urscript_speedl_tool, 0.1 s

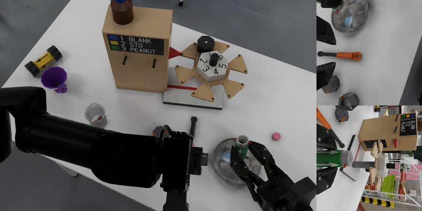R 208 729 237, -40 26 88, 91 -1 41, 32. L 76 731 212, 18 93 31, -98 14 15, 36. Camera 826, 0 90 44, 100 0 0

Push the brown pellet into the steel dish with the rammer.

speedl(in_tool([0.000, 0.000, 0.000, 0.00, 0.00, 0.00]), a=5) # right
rq_move(201) # right
speedl(in_tool([0.007, -0.007, 0.049, -0.14, 0.14, 0.11]), a=5) # left
rq_move(158) # left
